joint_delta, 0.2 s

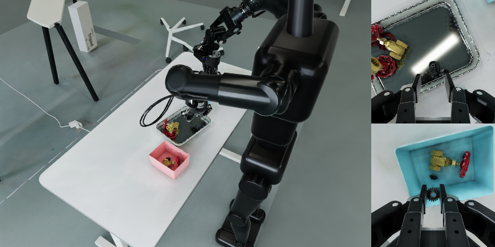R joints 87 -27 -34 67 -98 35 25, 389 -249 97, 4 6 -100, 85 -52 0, 20. L joints -84 6 22 -89 52 -21 35, 331 27 82, 23 -21 -95, -65 -76 0, 39. Camera -94 826 956, 36 -61 -70, -87 -49 -2

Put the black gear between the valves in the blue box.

R501500500498499497503480 L502499503502504501499501
